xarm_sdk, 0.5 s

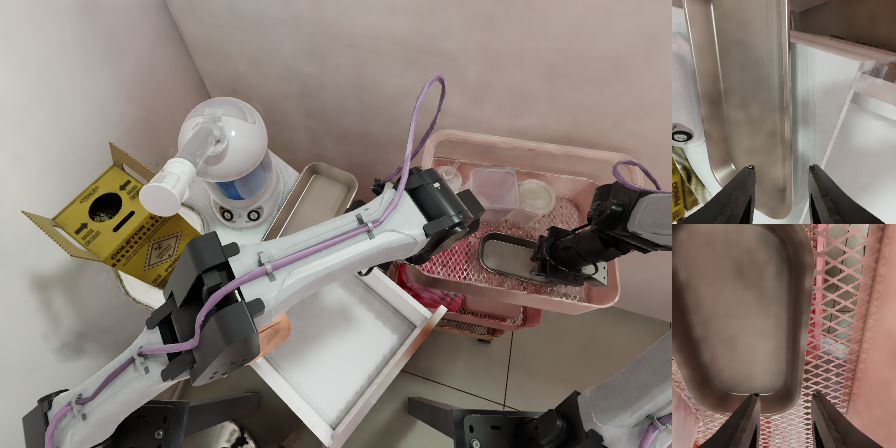R 300 -432 116, 6 12 -99, -97 24 -3, 26. L 303 -39 270, 38 45 -81, -35 -74 -57, 27. Camera 83 -38 812, 40 3 -92, 3 -100 -2
right.set_servo_cartesian([299.9, -432.2, 115.6, -178.5, 7.5, -103.4])
right.set_gripper_position(248)
left.set_servo_cartesian([303.2, -38.6, 269.6, -144.7, -7.0, -30.2])
left.set_gripper_position(259)

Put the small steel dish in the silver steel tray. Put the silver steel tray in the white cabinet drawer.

right.set_servo_cartesian([291.1, -428.6, 110.2, -180.7, 8.0, -104.2])
right.set_gripper_position(240)
left.set_servo_cartesian([306.3, -43.1, 268.8, -145.2, -8.3, -30.3])
left.set_gripper_position(257)
